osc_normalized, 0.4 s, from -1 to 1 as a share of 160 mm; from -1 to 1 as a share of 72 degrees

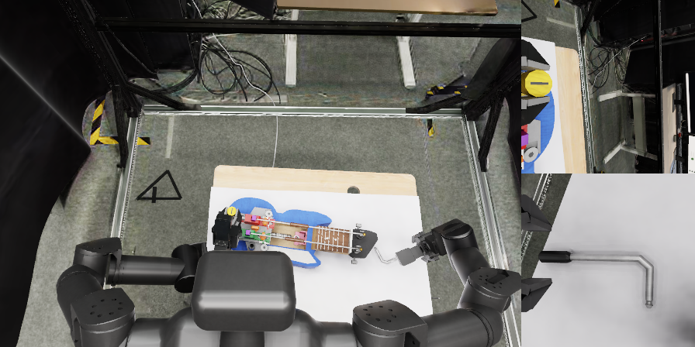R 290 -593 66, 6 -13 -99, 91 42 0, 54. L 369 67 175, 86 -10 -50, -11 -99 0, 30. Camera 59 -16 1364, 36 -1 -93, 3 -100 2

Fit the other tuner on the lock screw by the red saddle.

[0.000, 0.000, 0.000, 0.000, 0.000, 0.000, -0.02, 0.000, -0.002, -0.051, 0.000, 0.000, 0.000, 1.00]
